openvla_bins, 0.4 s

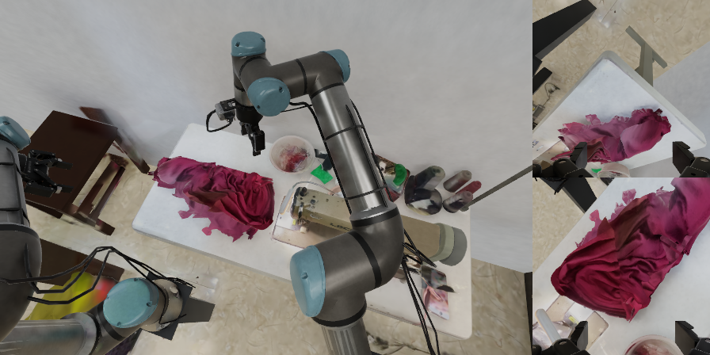R -47 -101 840, -3 60 80, -41 -74 54, 88. L -573 2 819, 63 22 75, -40 -73 55, 88. Camera 996, 0 -45 -89

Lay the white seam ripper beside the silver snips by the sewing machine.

128 129 128 128 128 128 255 128 128 128 128 128 128 255
